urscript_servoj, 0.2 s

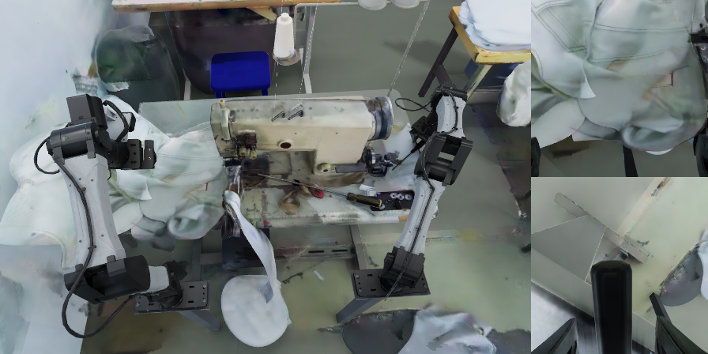R joints -26 154 144 -77 2 27, 470 -544 13, 4 -6 -100, -80 -60 1, 48. L joints 13 77 98 -84 7 12, 274 351 307, 46 -2 -89, -2 -100 1, 98. Camera -191 34 963, 51 -1 -86, -6 -100 -2
servoj([-0.4487, 2.6865, 2.5155, -1.3369, 0.0358, 0.4722]) # right
rq_move(129) # right
servoj([0.2193, 1.3447, 1.7083, -1.4679, 0.1161, 0.2033]) # left
rq_move(0) # left

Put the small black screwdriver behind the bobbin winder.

servoj([-0.4490, 2.6829, 2.5119, -1.3307, 0.0330, 0.4632]) # right
rq_move(130) # right
